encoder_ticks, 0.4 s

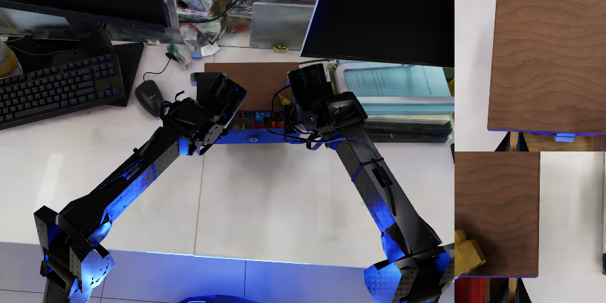R joints 22 124 117 -55 7 14, 502 -135 100, 44 4 -90, 10 -100 0, 5. L joints -32 129 120 -54 -19 -33, 487 60 101, 51 5 -86, 9 -100 0, 5. Camera 145 -5 769, 37 3 -93, 7 -100 0
2301,3459,3376,1420,2126,2204,5,1680,3513,3411,1435,1830,1668,5

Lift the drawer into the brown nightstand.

2300,3458,3375,1417,2123,2203,17,1679,3512,3409,1430,1832,1666,17
